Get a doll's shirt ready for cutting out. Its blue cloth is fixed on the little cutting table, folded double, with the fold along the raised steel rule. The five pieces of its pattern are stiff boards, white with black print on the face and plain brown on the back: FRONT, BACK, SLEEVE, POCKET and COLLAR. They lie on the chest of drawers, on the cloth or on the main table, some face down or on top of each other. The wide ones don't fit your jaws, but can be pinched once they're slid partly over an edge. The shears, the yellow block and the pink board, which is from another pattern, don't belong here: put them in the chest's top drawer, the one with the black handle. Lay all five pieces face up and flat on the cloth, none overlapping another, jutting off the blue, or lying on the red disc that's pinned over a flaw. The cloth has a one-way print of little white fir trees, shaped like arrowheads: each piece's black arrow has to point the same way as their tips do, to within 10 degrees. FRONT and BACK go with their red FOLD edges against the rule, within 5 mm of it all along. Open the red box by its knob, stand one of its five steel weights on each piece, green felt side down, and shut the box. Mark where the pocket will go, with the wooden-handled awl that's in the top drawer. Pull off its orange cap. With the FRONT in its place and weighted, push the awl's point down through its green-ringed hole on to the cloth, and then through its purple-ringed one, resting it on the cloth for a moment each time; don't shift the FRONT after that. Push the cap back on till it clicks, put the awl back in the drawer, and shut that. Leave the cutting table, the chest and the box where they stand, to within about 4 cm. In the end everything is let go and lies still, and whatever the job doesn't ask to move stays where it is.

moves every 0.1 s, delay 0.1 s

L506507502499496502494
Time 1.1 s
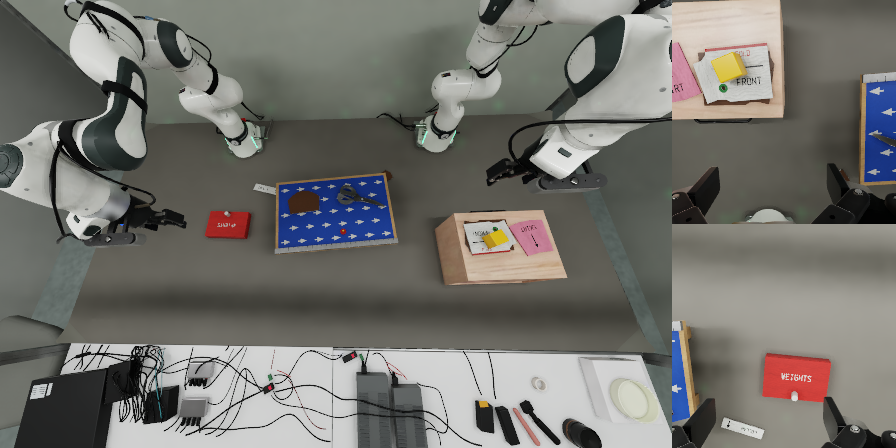C570 R368661305503600504400503494089e364601421 L609639328501600508400501497089e621593438

L511515504497493504494
L526534511494483511480
L537549519491475517485
L549562530490467522474
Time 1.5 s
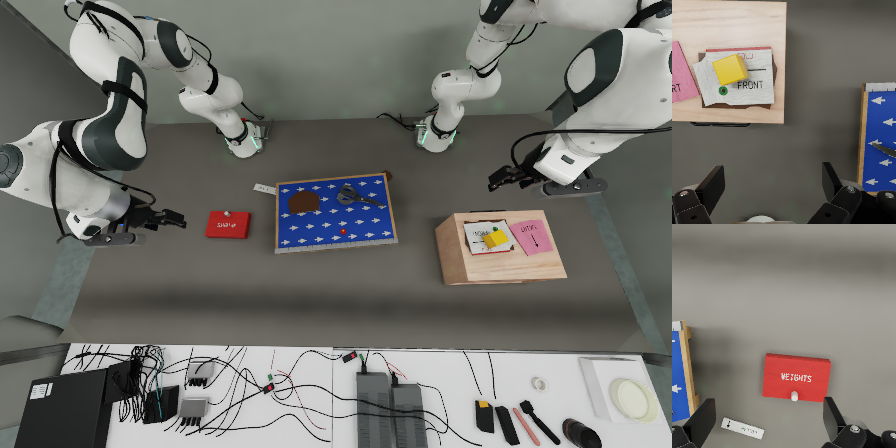C570 R368661305503600504400503494089e364601421 L612645326496600505401497489076e622593441

L555568538489464524487
L554570542489462525481
L550571541490462526492
L547570539492463527477
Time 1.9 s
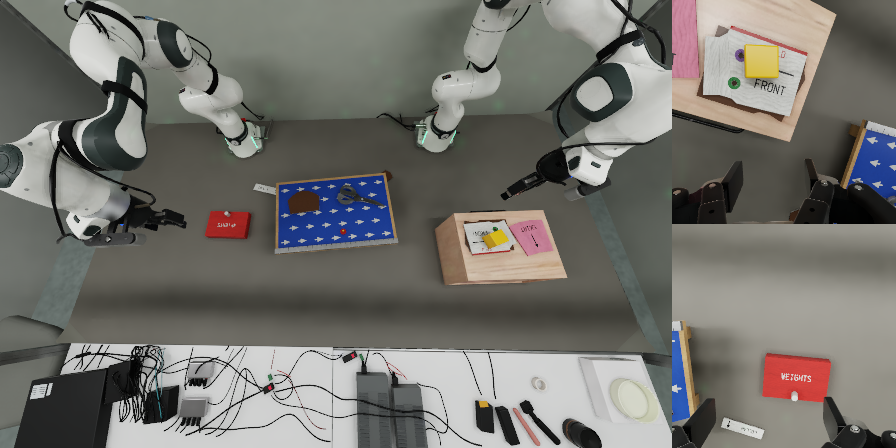C570 R368661305503600504400503494089e364601421 L631666332474596491414473457052e625591455

L546569535494465528484
L547568531495468530482
L549567527497469531500
L551567523499470532500
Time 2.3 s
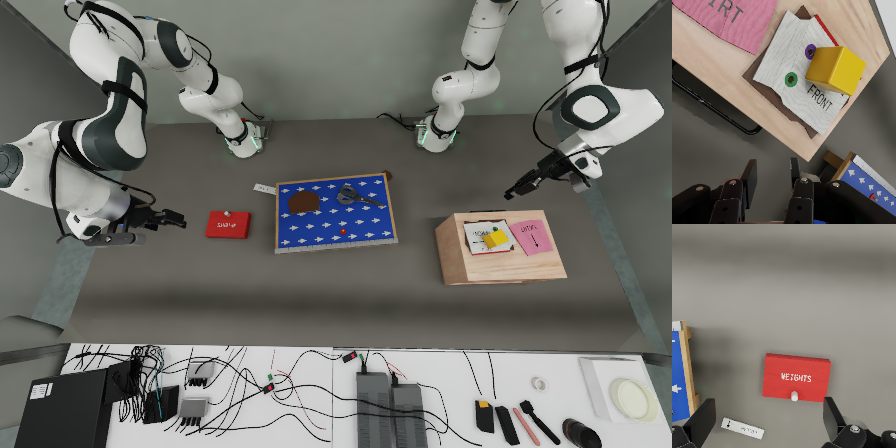C570 R368661305503600504400503494089e364601421 L646688343453584473447449432031e628591462

L555569519501471532500
L547570510502476530500
L537570503502480528500
L515558489501487518500
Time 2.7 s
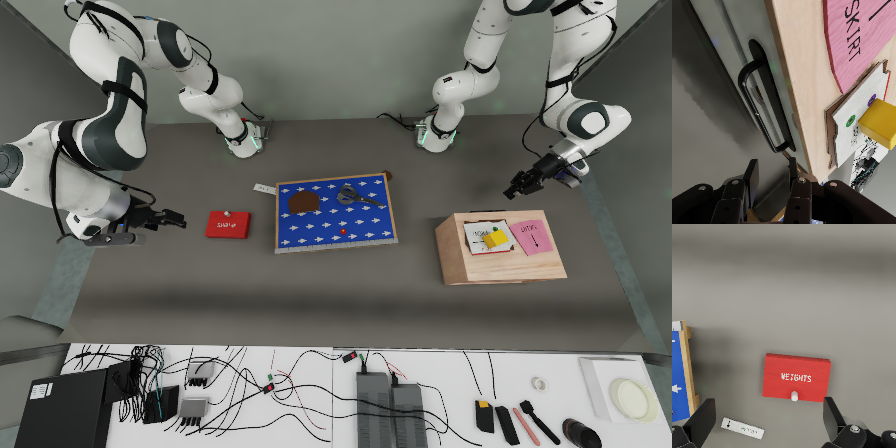C570 R368661305503600504400503494089e364601421 L660707351438566457489438422029e635592451

L497545478501494510500
L489527474500499504500
L487512475
L493502481
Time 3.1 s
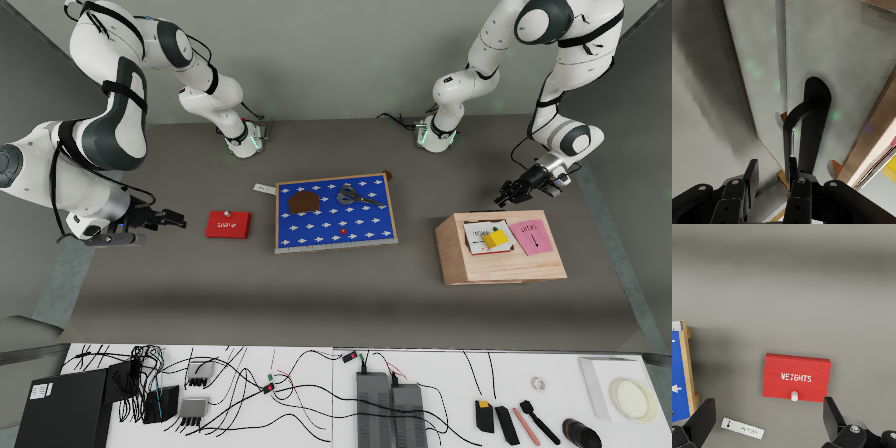C570 R368661305503600504400503494089e364601421 L660723349435560454503441420029e640596435

L499498487497499500500
L503497491497499499500
L503498492497499499500
L503498493497499499500
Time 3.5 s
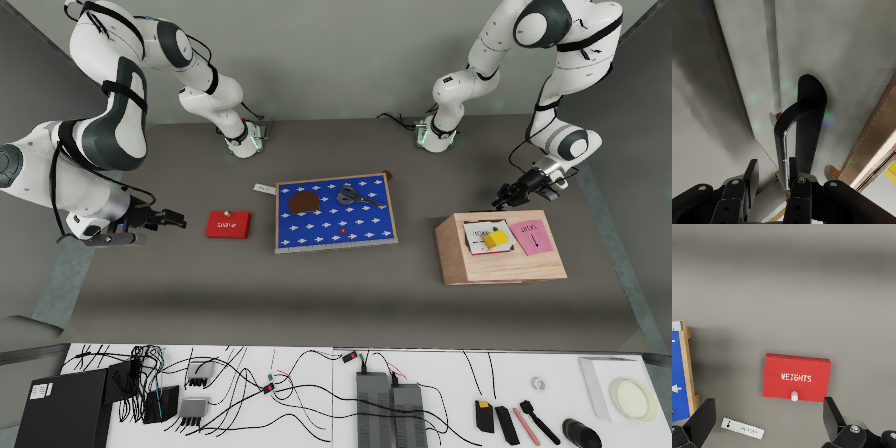C570 R368661305503600504400503494089e364601421 L658723347434559454502440420029e640597433

L503498493497499499500
L503499494
L502499496
L501500497
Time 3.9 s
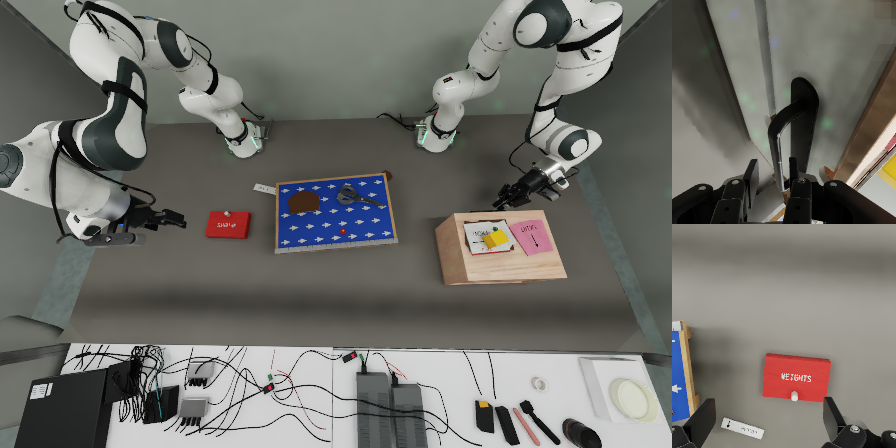C570 R368661305503600504400503494089e364601421 L659723345435559452503439421029e640597433

hold
hold
L498503499
L496505498
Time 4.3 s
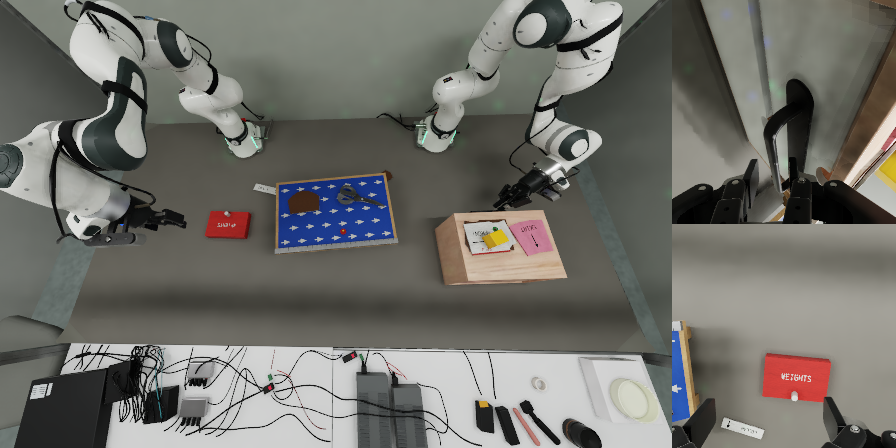C570 R368661305503600504400503494089e364601421 L659722345435559452503438421029e639597433

L494507496
L493508496
L492509496
L492510496
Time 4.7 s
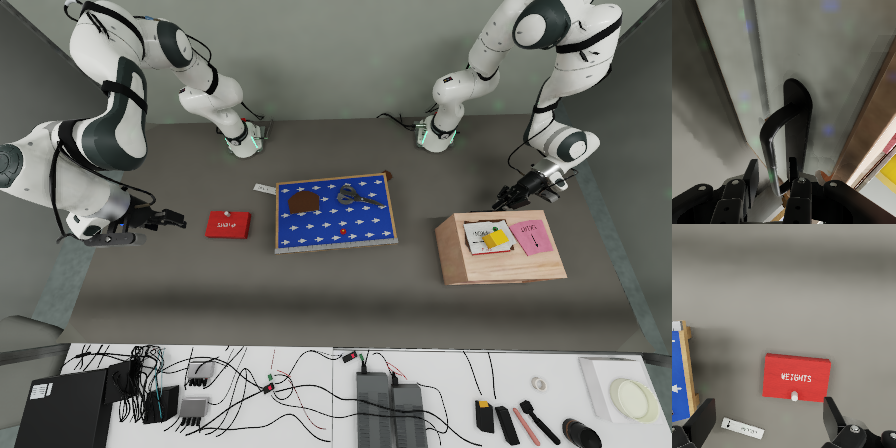C570 R368661305503600504400503494089e364601421 L657723343435558451503438422029e639597432

L492509496
L493509497
L495507498501500500492
L497505500501500500492
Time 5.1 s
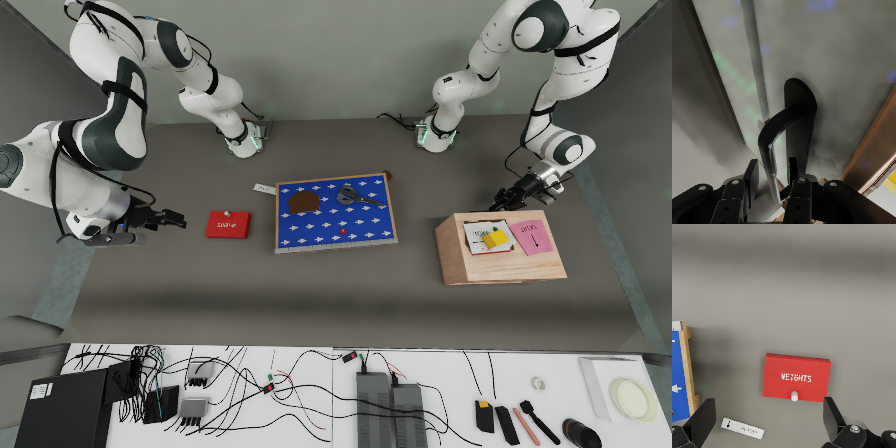C570 R368661305503600504400503494089e364601421 L655725342435558452503438422029e639597430

L499503500501500500493
hold
hold
hold
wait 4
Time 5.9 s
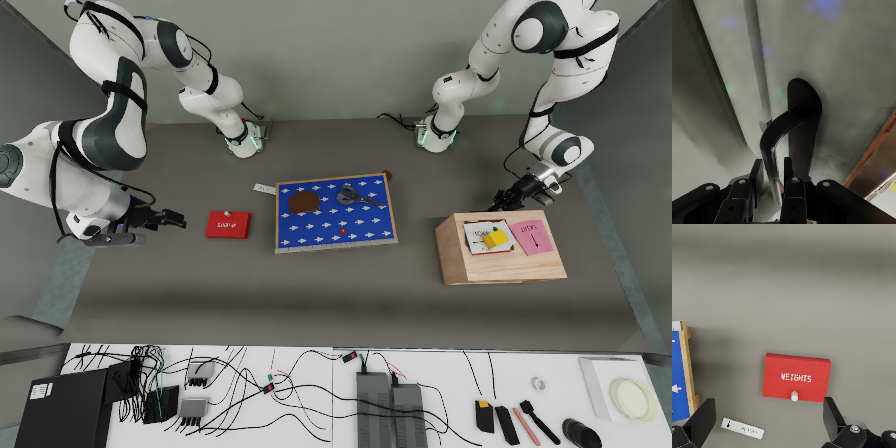C570 R368661305503600504400503494089e364601421 L655726342435559452503438421021e639598429

L501500500500500500493
L501499500500500500493
L501499500500500500487
L501499500500500500492
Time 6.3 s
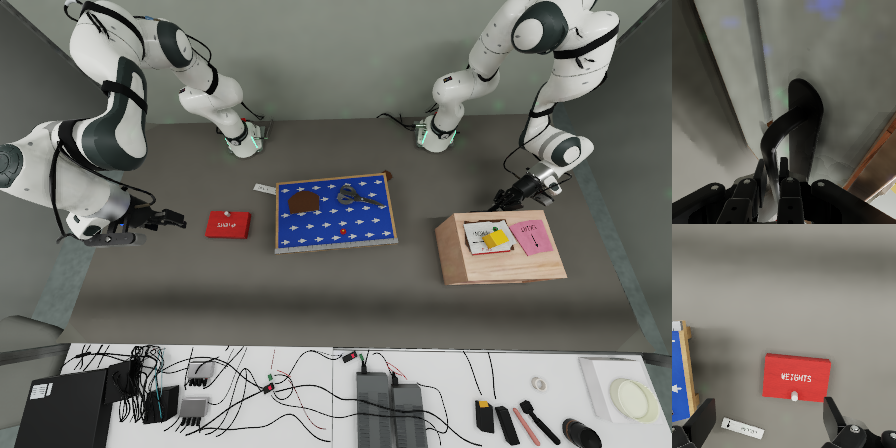C570 R368661305503600504400503494089e364601421 L655726342435559452502439421015e639598429

L501500501500500501486
L500499500500500500490
L500499500500500500490
L500499500500500500490
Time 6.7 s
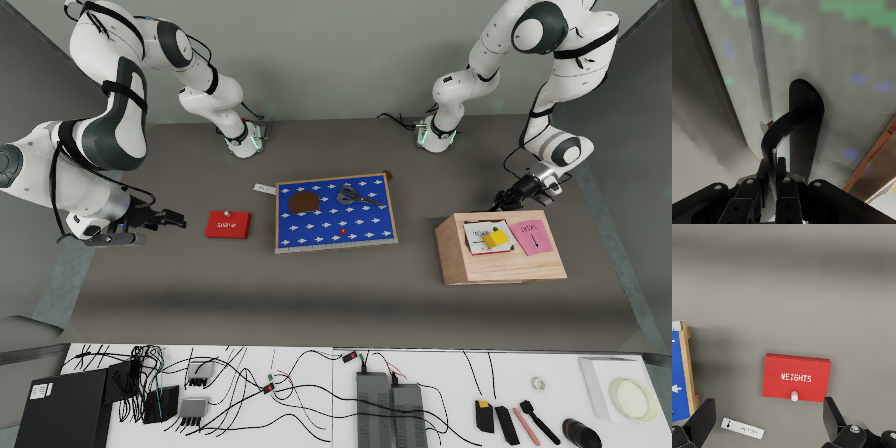C570 R368661305503600504400503494089e364601421 L655726342435559452502439421011e639598429

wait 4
L500499508
L500500516
L499500531
L499500545
L498500558
L498500567501501500490
L498501571
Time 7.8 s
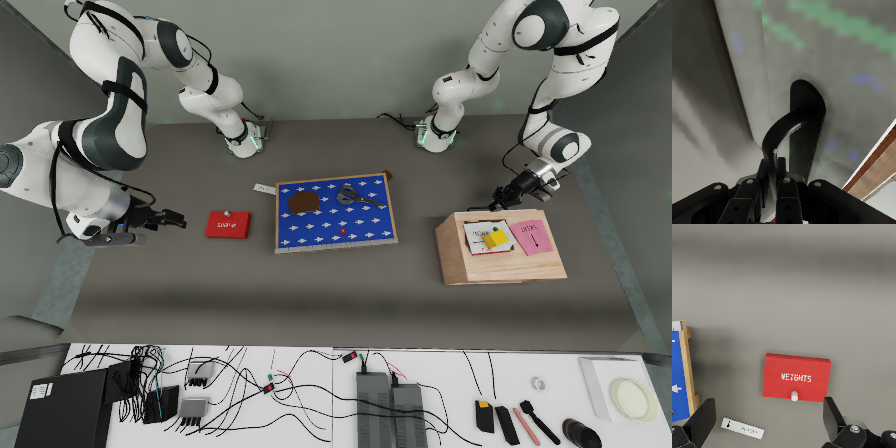C570 R368661305503600504400503494089e364601421 L654726348434558452504439421011e639597433

L498501572502501499490
L498502570
L497503569
L497504567502500498490
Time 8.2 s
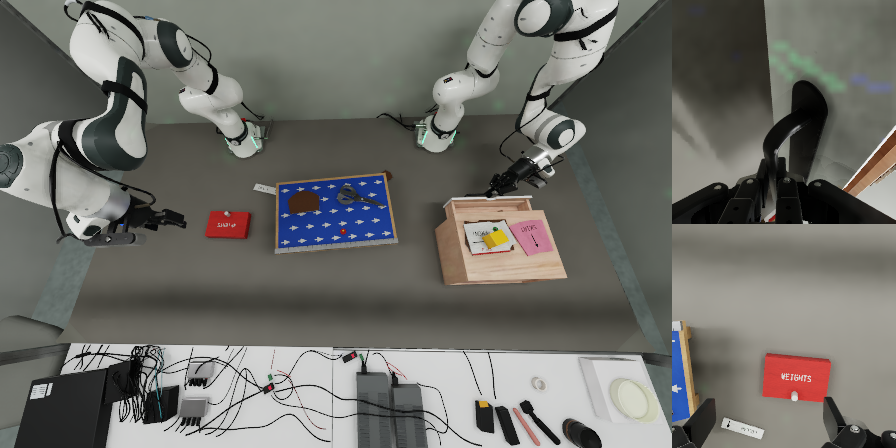C570 R368661305503600504400503494089e364601421 L654726364433558453504440420011e639594442

L496504566502500498490
L496505561502500498490
L496506556502500497490
L496506546502500497490
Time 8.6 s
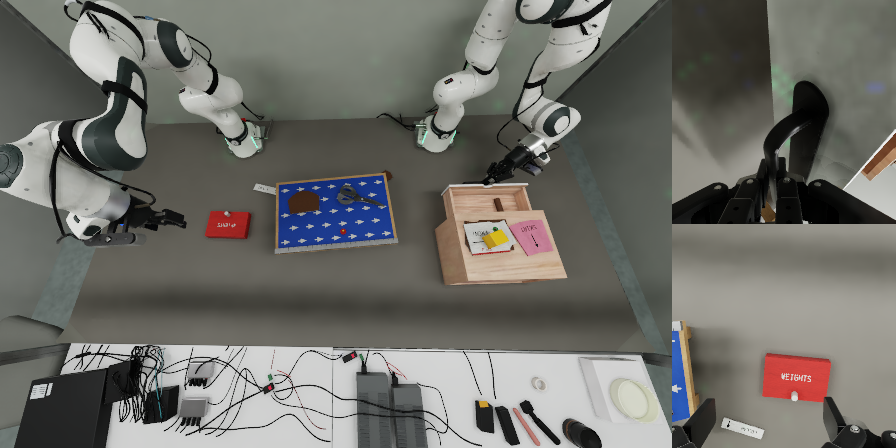C570 R368661305503600504400503494089e364601421 L654726378433558453504440420011e638592451

L496506538501500497490
L496506528501500497490
L496506522501500497490
L496505518502500497490
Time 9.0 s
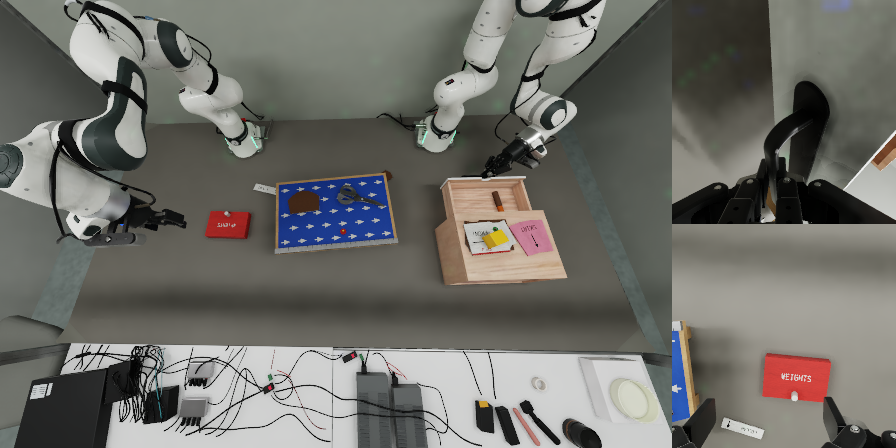C570 R368661305503600504400503494089e364601421 L654727385433558453505440420011e637592456

L496505516502501497490
L496504516502501498490
L496504515
L495502513
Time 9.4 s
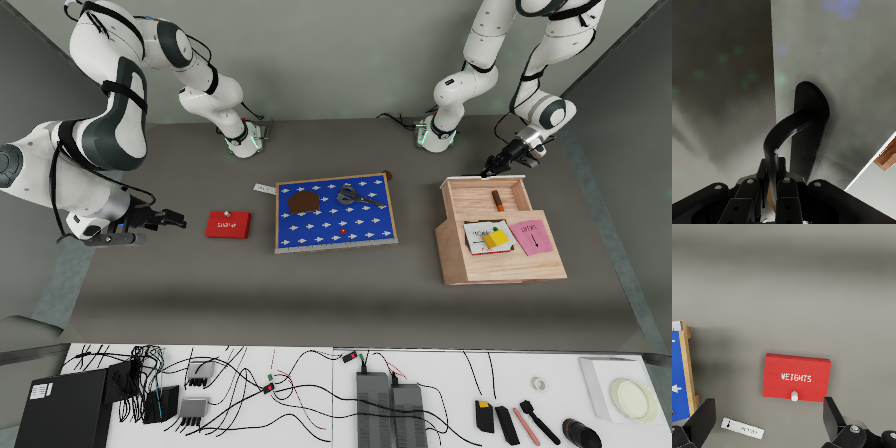C570 R368661305503600504400503494089e364601421 L654728387434559454504441419011e637592457

L495500508
L495499503
L496498499
L497498498
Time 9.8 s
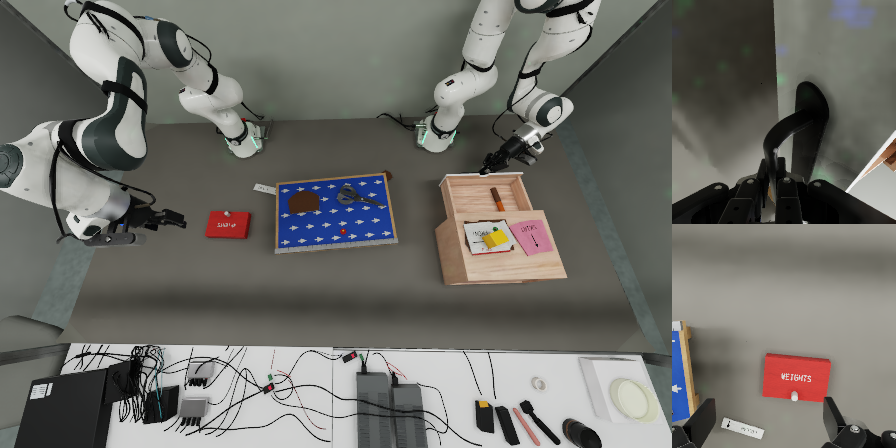C570 R368661305503600504400503494089e364601421 L654728390435560454504442419011e636592459

L497497497
L498497497
L498497497
L499497497
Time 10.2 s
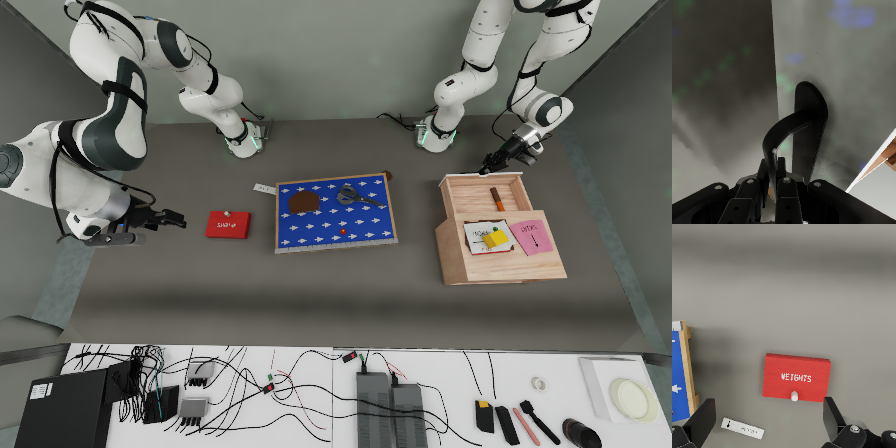C570 R368661305503600504400503494089e364601421 L654729390435561454503442419011e636592460

L499497497
L499497497
L500498497499500500514
L500498497499500500514
L500498498499500500514
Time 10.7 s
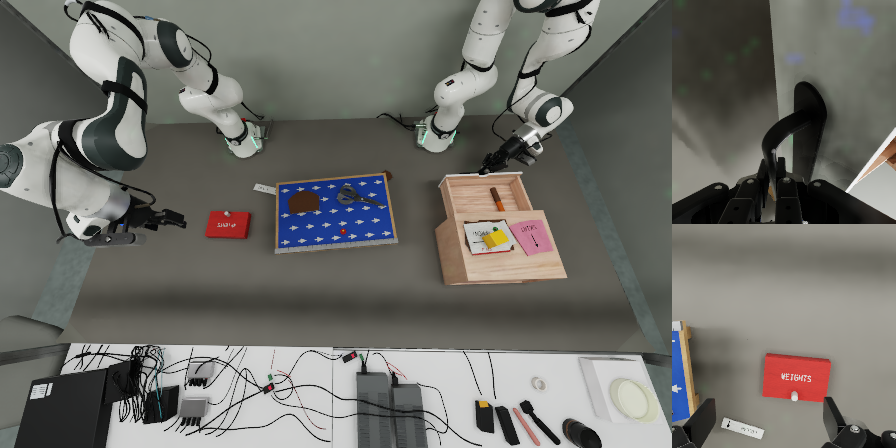C570 R368661305503600504400503494089e364601421 L653728390435561455502442419016e636592460

L501498498
L508495503
L513491507
L518478512504502499500
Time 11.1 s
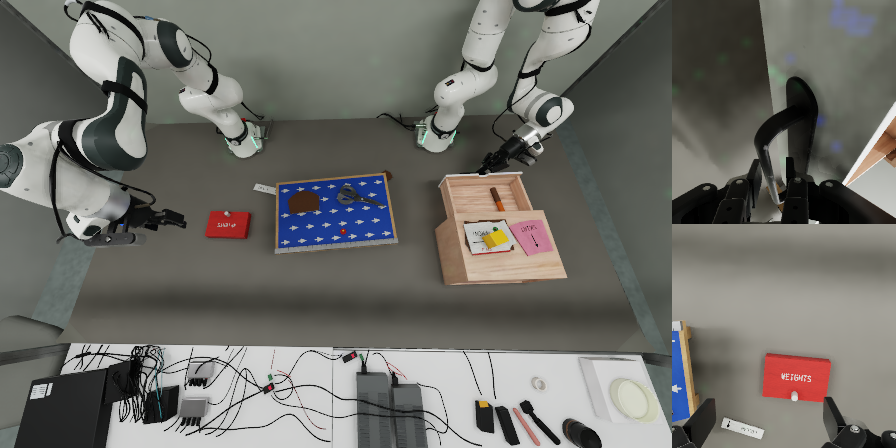C570 R368661305503600504400503494089e364601421 L653727389434560455502441419025e635592461

L522465515508505498500
L519450496514506497500
L515440476518505495500
L510443448520499494500
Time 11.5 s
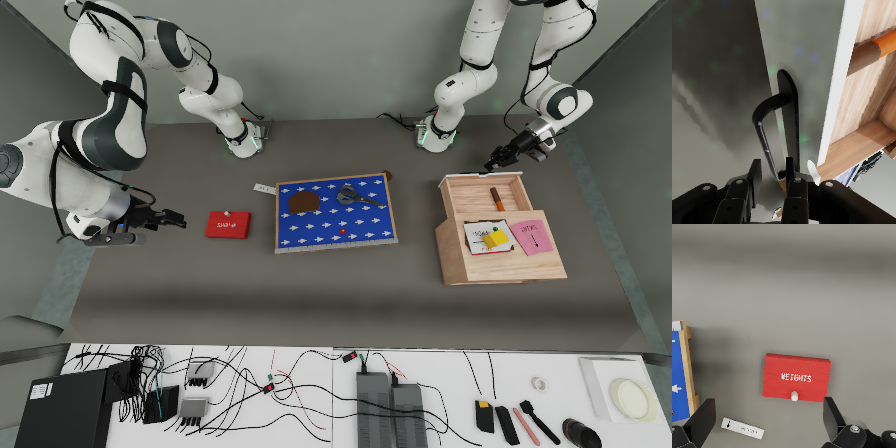C570 R368661305503600504400503494089e364601421 L658718391433565464497449414025e632591466

L508450429520494493500
L507464417519491494500
L508475411517490495500
L512485404516489495500
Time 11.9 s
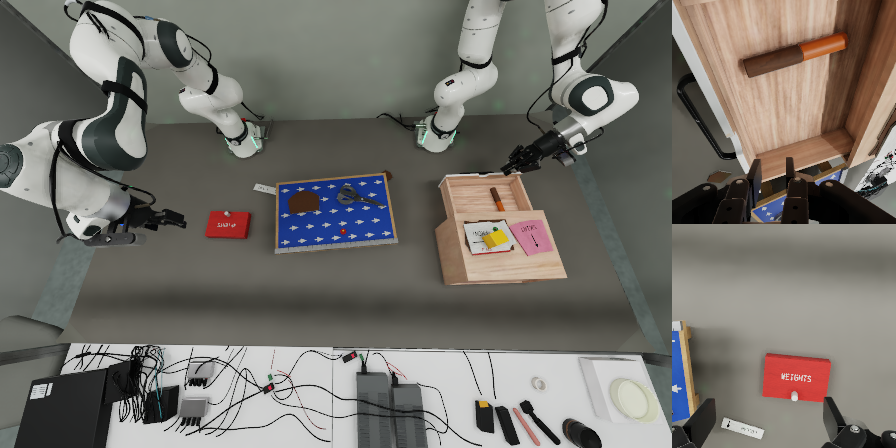C570 R368661305503600504400503494089e364601421 L659699372440575473500466406025e628591468

L515494398515488496500
L516502391515487497500
L516507387514487497500
L516513384514486497500
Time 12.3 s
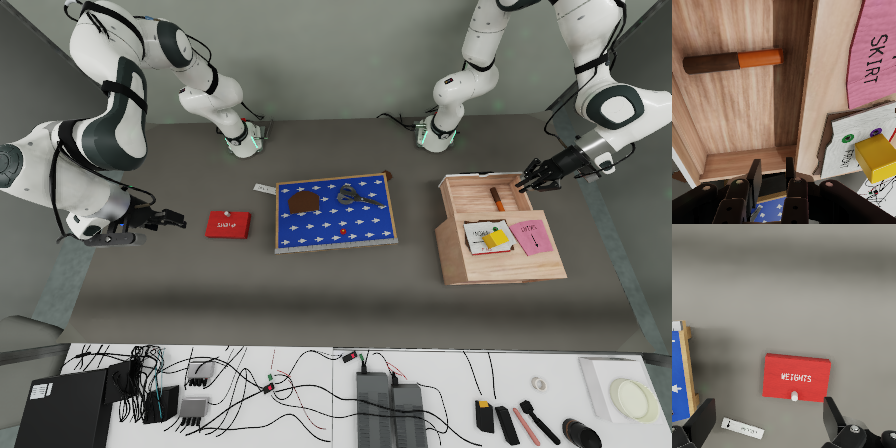C570 R368661305503600504400503494089e364601421 L660690347448582478510480403025e631591454

L515516383514485496500
L513524385514484496500
L511531389515484495500
L503543411512488495500
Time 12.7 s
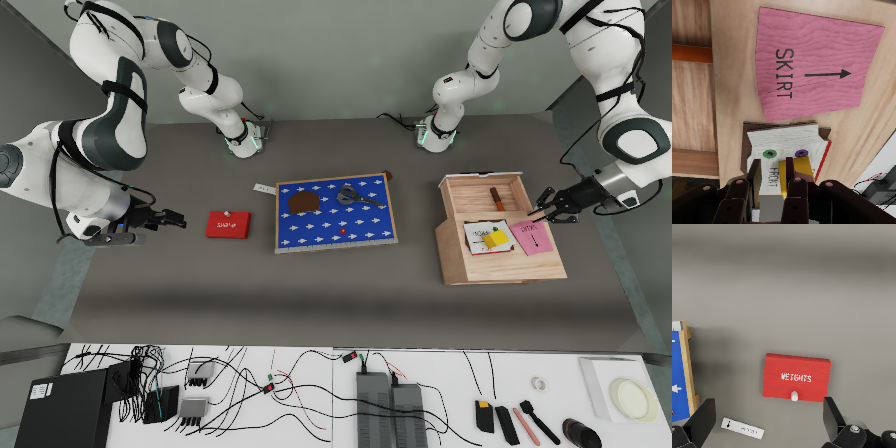C570 R368661305503600504400503494089e364601421 L662689317455587481526492404025e635597431

L496553433510493496500
L494551459507497497500
L497544475504499498500
L501531486
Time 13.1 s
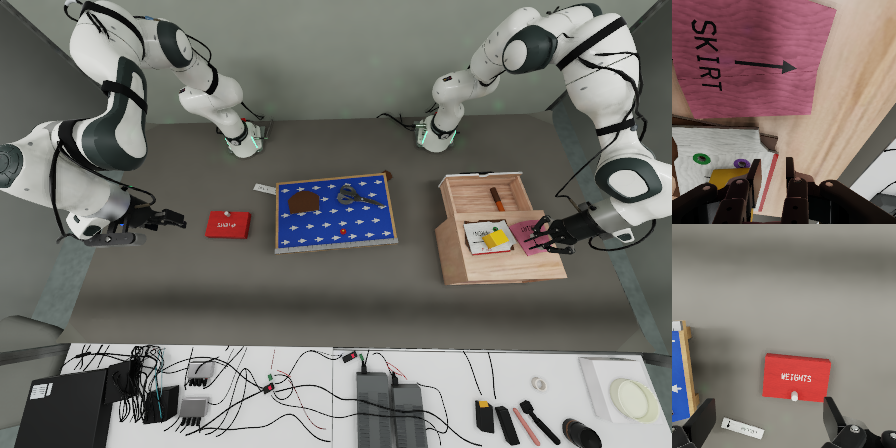C570 R368661305503600504400503494089e364601421 L659698299459590485534500406025e637605415

L504521491
L504516492
L504516492
L504516493
L504516493
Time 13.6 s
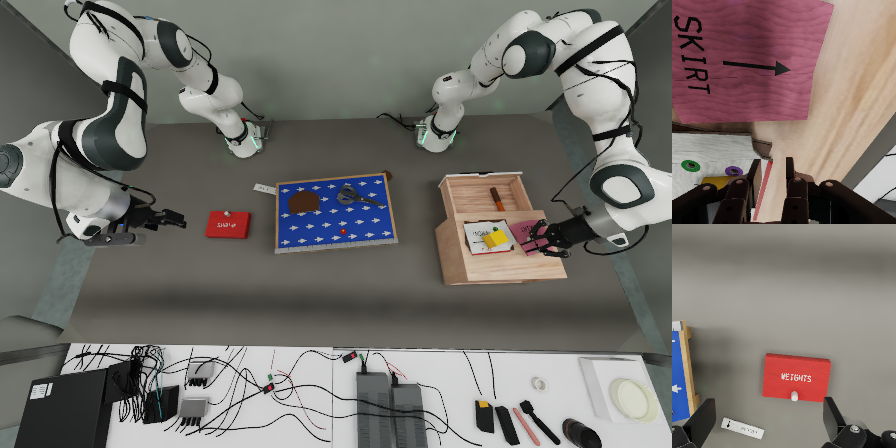C570 R368661305503600504400503494089e364601421 L659701298459590485534500406025e637607412

L503514494
L502509495
L501504496
L500499498
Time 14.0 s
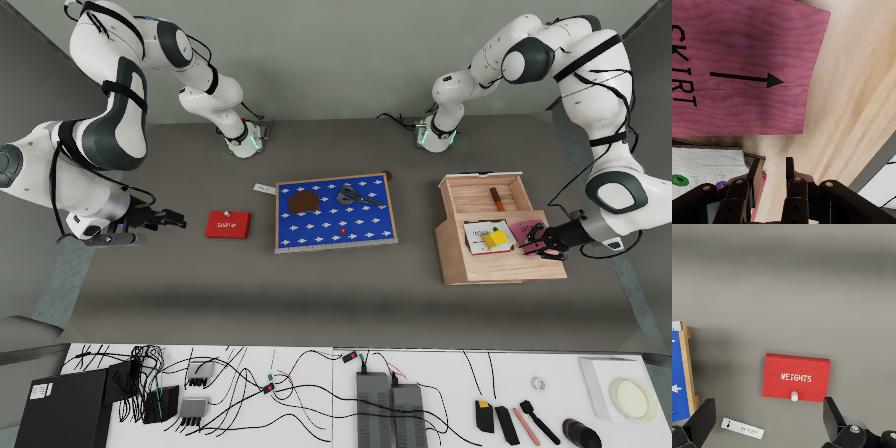C570 R368661305503600504400503494089e364601421 L660705296460591486535501406025e638608410

L499496500
L499496502
L499497503
L499498504
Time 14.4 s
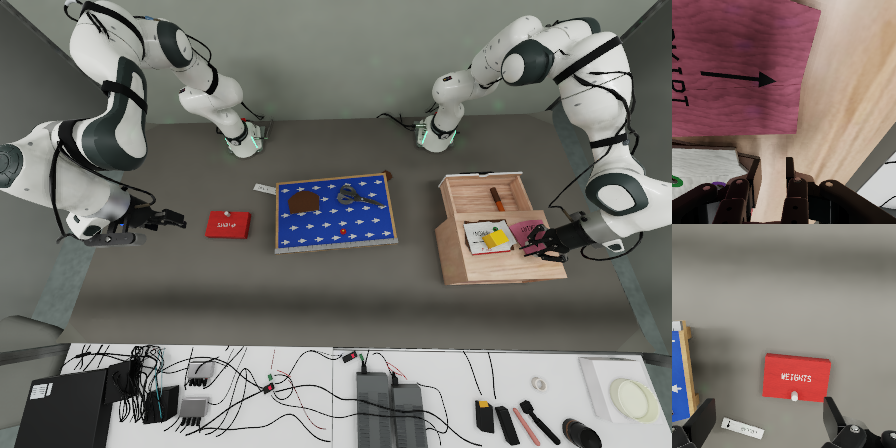C570 R368661305503600504400503494089e364601421 L660705295460591486535500406025e638609409

L499498504
L499498504
L498498504
L498498504
L498498504
L498499504
L498499504
L498500503
L498501503
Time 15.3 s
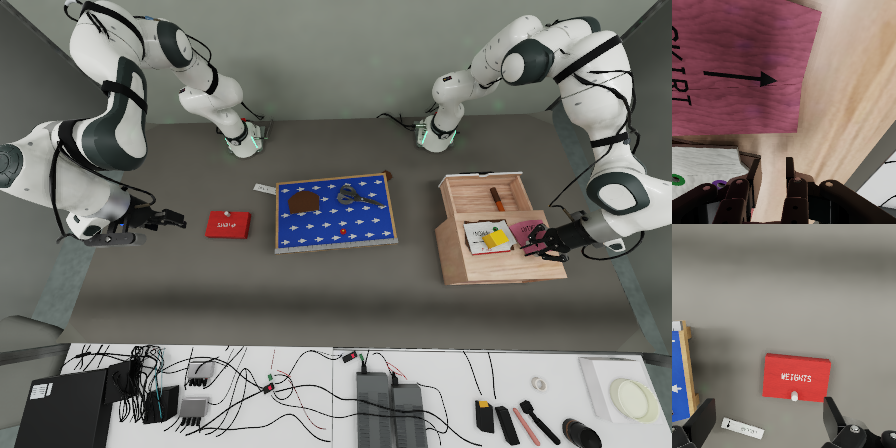C570 R368661305503600504400503494089e364601421 L660705295460591486534500406025e637609409

L499501502
hold
hold
hold
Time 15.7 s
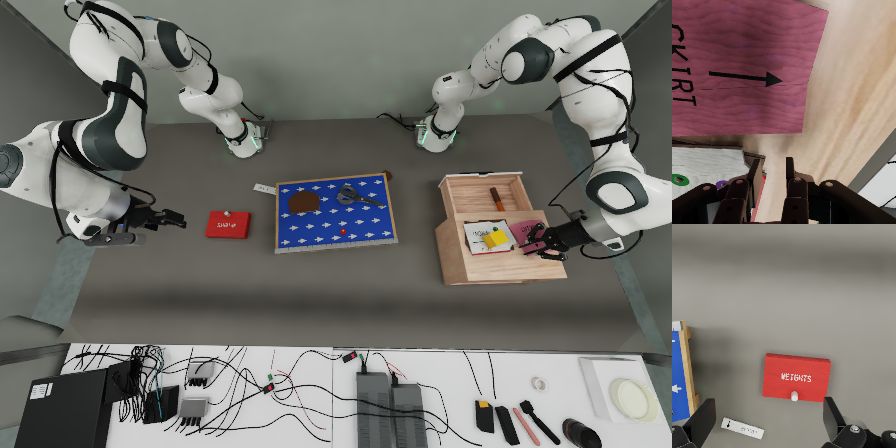C570 R368661305503600504400503494089e364601421 L660705296460591486534501406025e637608410

L502500498
L504500498
L506500498
L506500498499499500500
L505500498
L503500497
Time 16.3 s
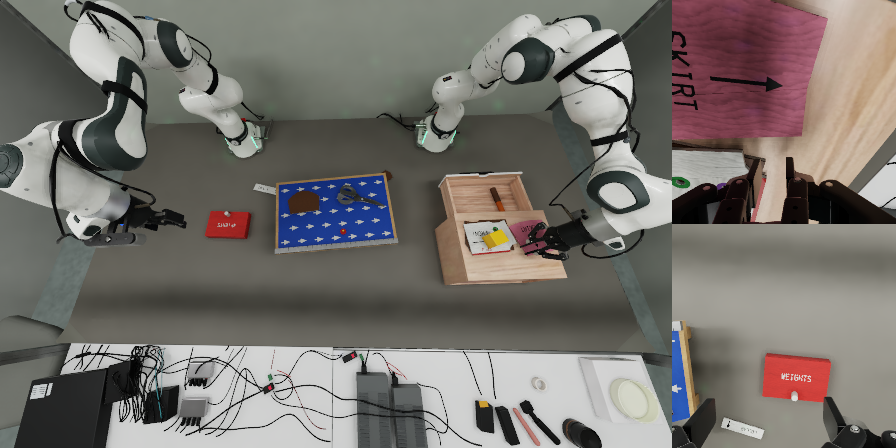C570 R368661305503600504400503494089e364601421 L661705297460591486534501406025e637608410

L502504497
L501508497
L501511497
L502514496
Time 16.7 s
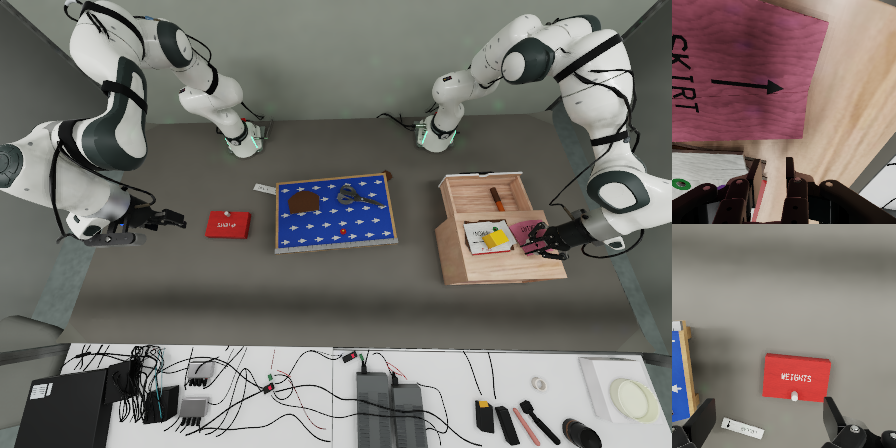C570 R368661305503600504400503494089e364601421 L661705297460591486534501406025e638608410

L502513495
L502511493
L501510492
L501509492
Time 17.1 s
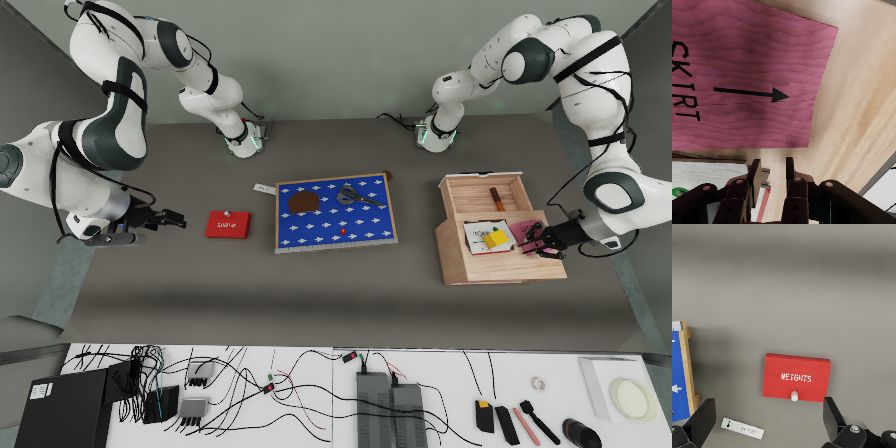C570 R368661305503600504400503494089e364601421 L661707298460591487534501406025e638608410

L501510491
L501510491
L501510491
L501511490
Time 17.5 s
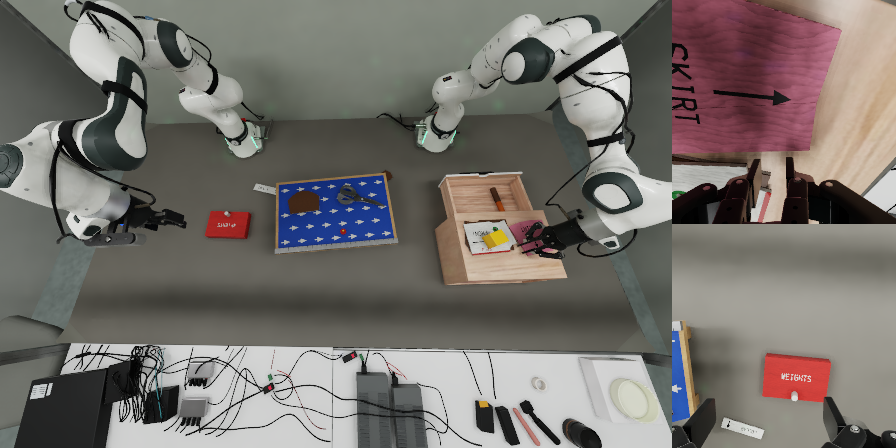C570 R368661305503600504400503494089e364601421 L661708298460591486534501406025e638608410

L501511490
L501512490
L501511490
L501509490
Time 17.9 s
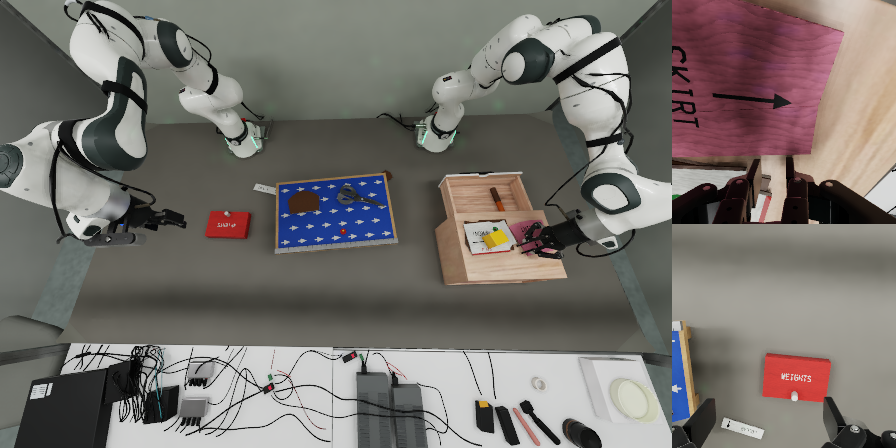C570 R368661305503600504400503494089e364601421 L662709299460591486534501406025e638609410

L501508490
L501507490
L500507491
L500506492
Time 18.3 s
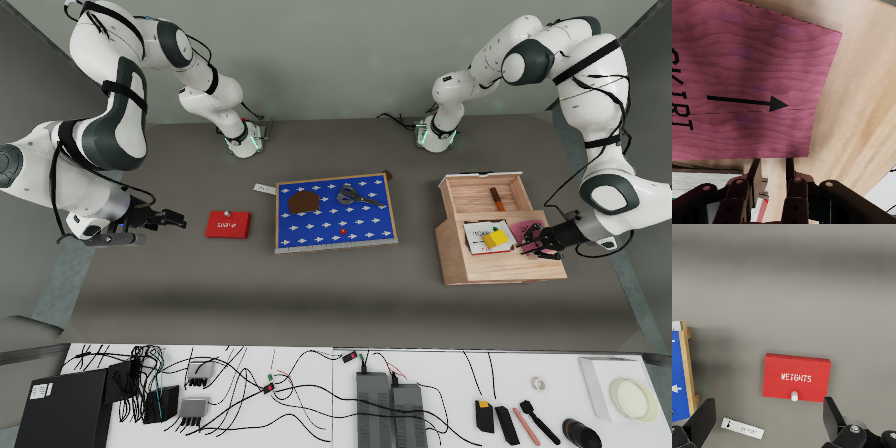C570 R368661305503600504400503494089e364601421 L662710298460591485535500406025e638609409

L501506494
L501506495
L502505496
L503504497
L505502499
L506501500
L507500501
L508499502
L512498506
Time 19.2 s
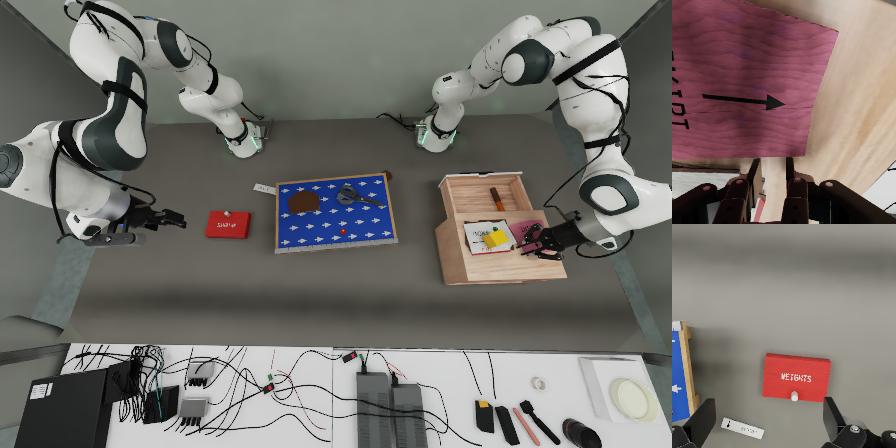C570 R368661305503600504400503494089e364601421 L662710297460590485535500406025e638609409

L514498509
L517498513
L519499517
L519500520
